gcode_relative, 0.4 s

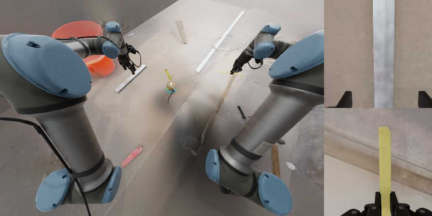R 736 -577 65, 0 0 -100, -98 22 0, 14. L 725 282 73, 0 0 -100, -56 -83 0, 87. Camera 122 1 650, 43 1 -90, 1 -100 -1

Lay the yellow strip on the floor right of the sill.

T1 G91 G1 X-1.5 Y-2.0 Z5.6 A0.0 B0.0 C0.0 S0.0
T2 G91 G1 X0.0 Y0.0 Z0.0 A0.0 B0.0 C0.0 S87.1
